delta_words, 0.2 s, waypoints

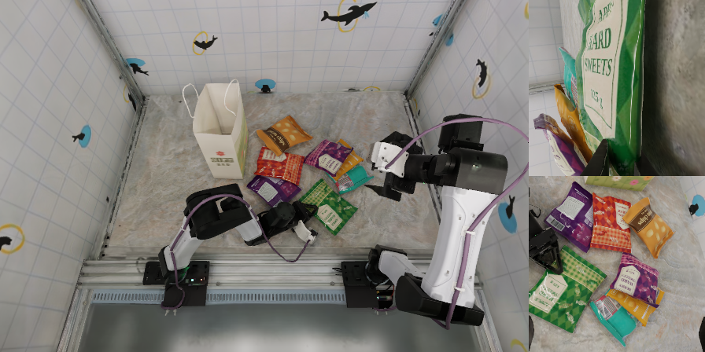R 240 594 355, -52 69 50, 26 -42 87, 96. L 137 920 381, 80 38 46, -33 93 -18, 11. Camera 943, -3 87 49, 100 3 0

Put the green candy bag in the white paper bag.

R right 0 tipaway 0 L left 9 up 59 near 6 tipaway 1 tipright 2 close 11
